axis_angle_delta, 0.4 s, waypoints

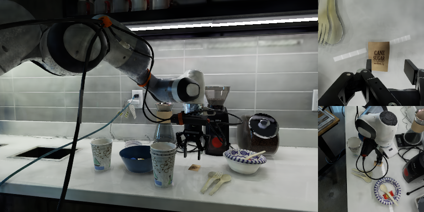R 744 139 48, -3 -2 -100, -53 85 0, 55. Camera 250 -418 325, 51 85 -9, 86 -52 -1

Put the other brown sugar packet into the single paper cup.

position: 0.3 -1.1 -0.6; rotation: 0.72 -0.65 0.25 2.0; gripper: 5.5
